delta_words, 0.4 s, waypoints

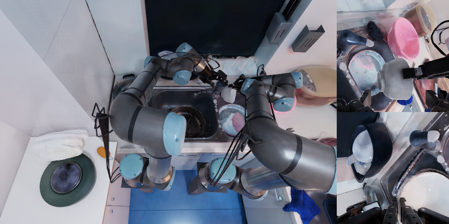R 371 795 610, -71 62 34, 46 77 -43, 7. L 303 776 608, 74 66 -14, 56 -72 -41, 88. Camera 1004, 1 87 48, 100 -1 0

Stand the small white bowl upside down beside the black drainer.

R left 2 down 1 away 1 tipaway 0 close 6 L right 53 down 50 near 10 tipaway 1 ccw 1 tipright 1 close 1
